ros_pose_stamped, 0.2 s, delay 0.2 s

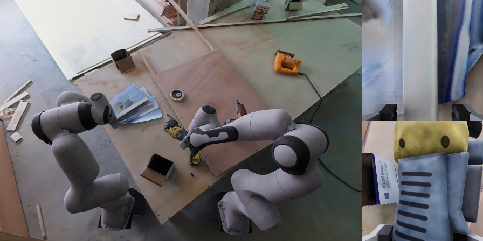R 313 -60 162, -24 28 -93, 75 -56 -36, 52. L 497 460 33, -1 -1 -100, -77 -64 1, 54. Camera -93 -6 1224, 45 0 -89, 3 -100 2
right_pose: {position: {x: 0.3127, y: -0.0597, z: 0.1618}, orientation: {x: -0.881, y: -0.435, z: 0.047, w: 0.181}}
right_gripper: {position: 0.0519}
left_pose: {position: {x: 0.4974, y: 0.4597, z: 0.0330}, orientation: {x: 0.906, y: -0.422, z: -0.004, w: 0.005}}
left_gripper: {position: 0.0539}

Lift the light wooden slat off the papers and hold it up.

right_pose: {position: {x: 0.3630, y: -0.0948, z: 0.1836}, orientation: {x: -0.904, y: -0.382, z: 0.012, w: 0.191}}
right_gripper: {position: 0.0106}
left_pose: {position: {x: 0.5041, y: 0.4584, z: 0.0244}, orientation: {x: 0.908, y: -0.419, z: -0.002, w: 0.003}}
left_gripper: {position: 0.0556}
